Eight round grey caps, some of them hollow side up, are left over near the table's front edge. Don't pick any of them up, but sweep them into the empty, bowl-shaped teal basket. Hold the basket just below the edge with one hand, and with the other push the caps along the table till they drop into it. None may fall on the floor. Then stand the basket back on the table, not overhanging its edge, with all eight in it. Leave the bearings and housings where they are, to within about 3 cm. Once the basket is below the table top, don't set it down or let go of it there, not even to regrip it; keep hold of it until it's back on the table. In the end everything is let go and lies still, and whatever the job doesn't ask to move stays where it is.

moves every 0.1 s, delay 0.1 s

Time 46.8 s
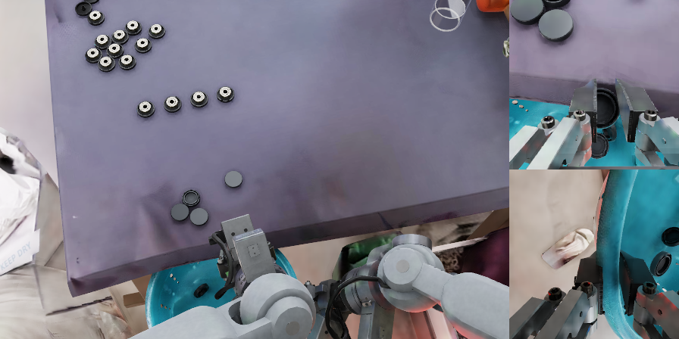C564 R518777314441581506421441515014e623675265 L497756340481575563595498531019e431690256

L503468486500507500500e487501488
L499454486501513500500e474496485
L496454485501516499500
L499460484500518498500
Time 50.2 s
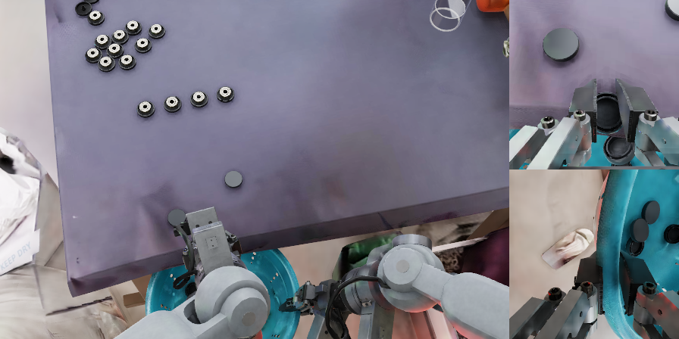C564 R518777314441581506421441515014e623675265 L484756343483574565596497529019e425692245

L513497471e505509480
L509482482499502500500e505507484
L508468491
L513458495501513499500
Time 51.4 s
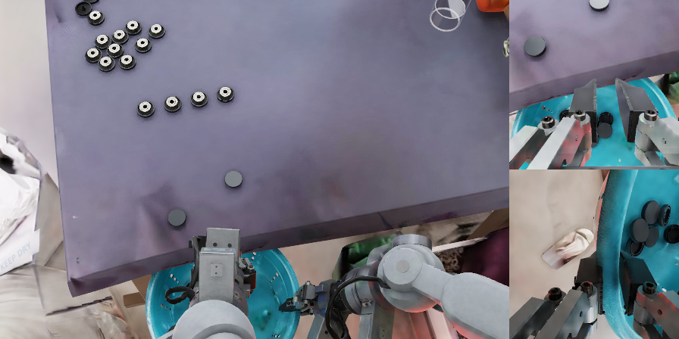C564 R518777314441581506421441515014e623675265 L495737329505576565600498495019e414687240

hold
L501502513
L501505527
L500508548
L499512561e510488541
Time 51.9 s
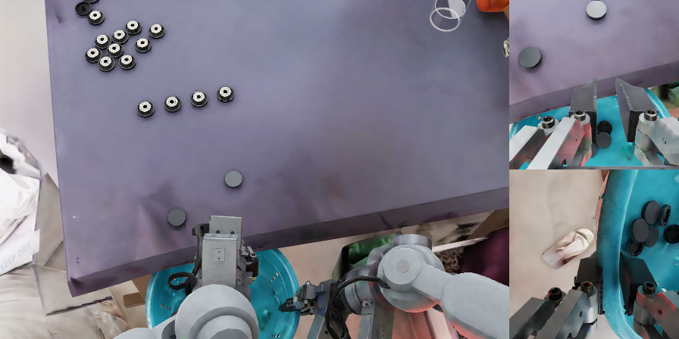C564 R518777314441581506421441515014e623675265 L496738336506576565600497494019e416687245

L498514569e512484547
L495515571
L496516565
L494516560
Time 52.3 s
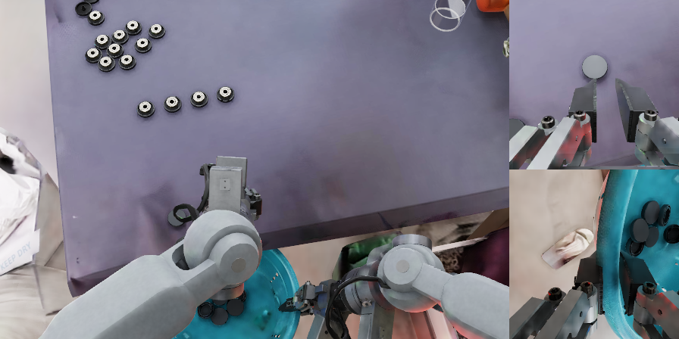C564 R518777314441581506421441515014e623675265 L498742362507575565600497493019e422682261

L494523543e515486528
L494530528e511489521
L494533512
L496528505
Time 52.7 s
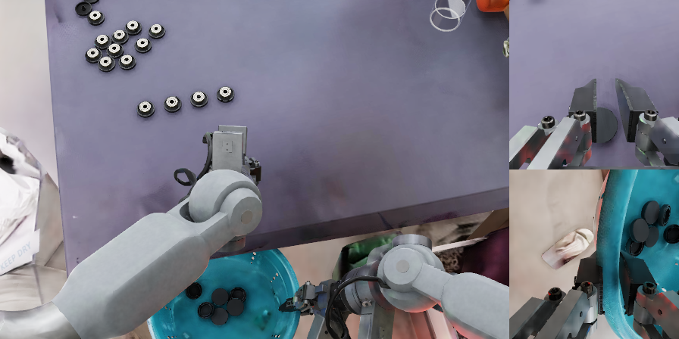C564 R518777314441581506421441515014e623675265 L497751378506575565600497494019e429678271

L496517492
L498510481
L499504471
L500504463e481503483
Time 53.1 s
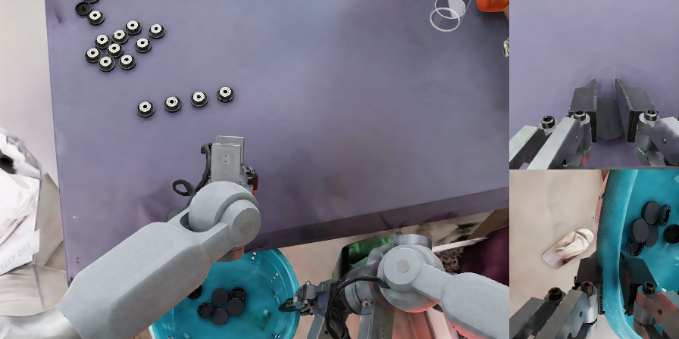C564 R518777314441581506421441515014e623675265 L495756375505575566600498495019e428680269

L502504458e480503481
L502503457
L503504456
L502504457
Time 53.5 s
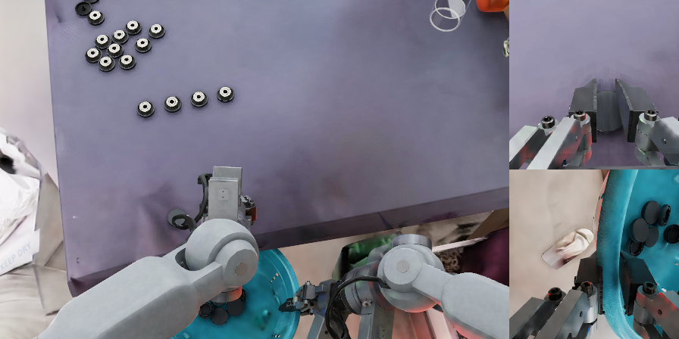C564 R518777314441581506421441515014e623675265 L495756361504575566600498495019e422681262

L502503457
L501503457
L502503458
L502503458e491508472
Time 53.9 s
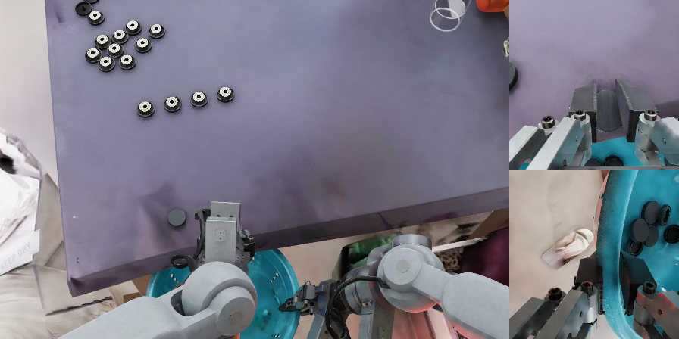C564 R518777314441581506421441515014e623675265 L494756346505575566600498495019e416683254

L502494469e492506477
L501485479
L496465486501497499500
L491453485501493499500
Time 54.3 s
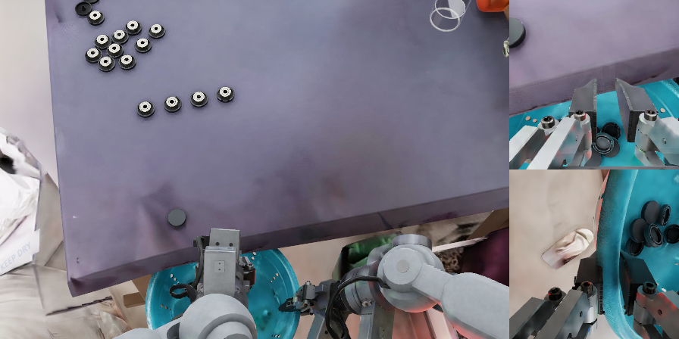C564 R518777314441581506421441515014e623675265 L494753335504576565600499496019e413684246

L491455483500492498500
L491462483501492498500
L494480489501495499500e502505489
L501494495e503505493
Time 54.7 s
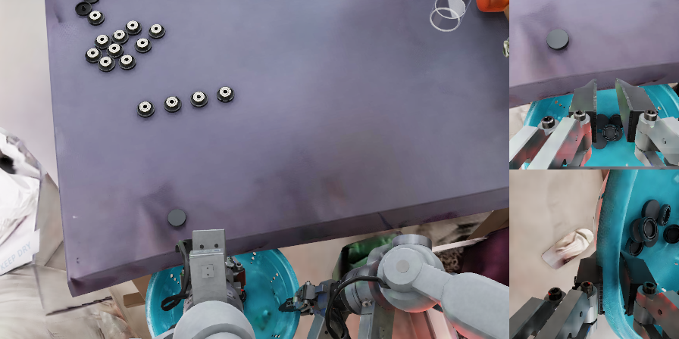C564 R518777314441581506421441515014e623675265 L489737329497575566600498507019e411684244

hold
hold
hold
L492503511500498500500
L485506523500495500500
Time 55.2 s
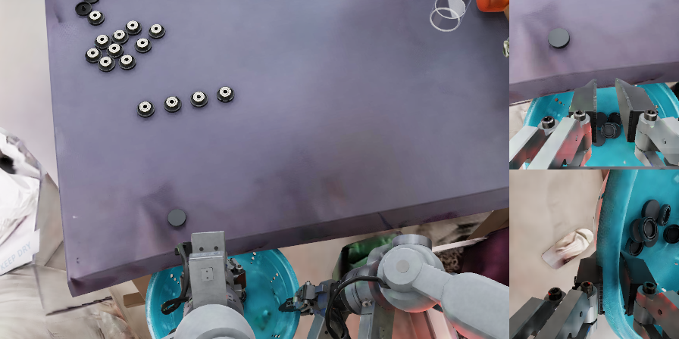C564 R518777314441581506421441515014e623675265 L489737329497575566600497508019e412685243

L471511541500491501500
L464515551500489500500
L458517555500487501500e512502514
L460518553500487501500e516504515
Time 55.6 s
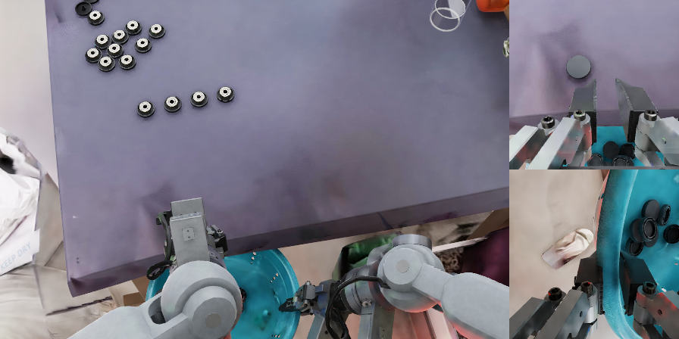C564 R518777314441581506421441515014e623675265 L479741345489575565598497519019e414684247

L471524539499491500500
L476529527499493501500
L487532512499496501500
L495530505
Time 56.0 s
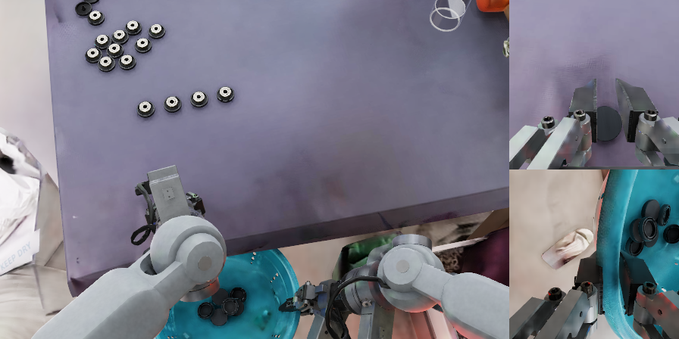C564 R518777314441581506421441515014e623675265 L469750359482575563595497531019e419686251

L500521493
L505512485e504508487
L512504475e503510481
L516504465
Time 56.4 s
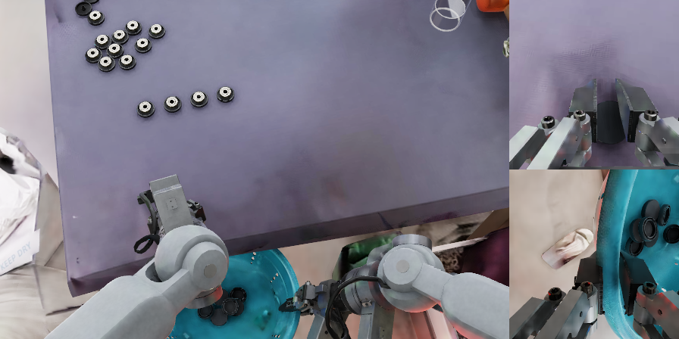C564 R518777314441581506421441515014e623675265 L469756357480575563595498532019e421688249

L519504461
L518503461
L519504461
L518504461e505511472
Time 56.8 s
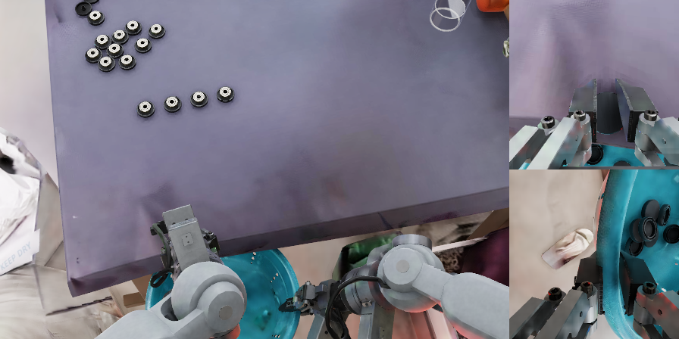C564 R518777314441581506421441515014e623675265 L475756344480575563595498532019e421691241

L515497469e506510475
L512490476
L501471485500504499500
L493457489501506499500
